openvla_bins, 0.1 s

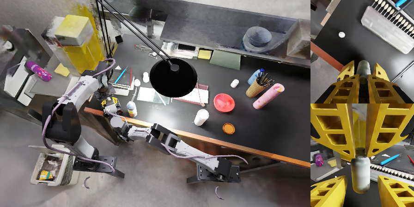R -265 -18 965, -35 -88 33, 93 -32 15, 41. L -267 -43 921, -12 25 96, 90 -38 21, 10. Camera 908, 0 -46 -89

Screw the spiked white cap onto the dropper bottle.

128 129 128 128 128 128 109 128 128 128 128 128 128 13
